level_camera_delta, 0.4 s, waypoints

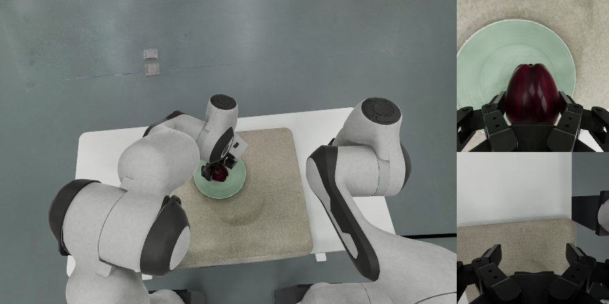R 265 848 304, 0 100 -3, 3 -3 -100, 85. L -63 1047 400, -12 97 -21, -53 -24 -81, 64. Camera 1155, -2 91 41, 100 2 0

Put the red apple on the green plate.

L504513504499500500460
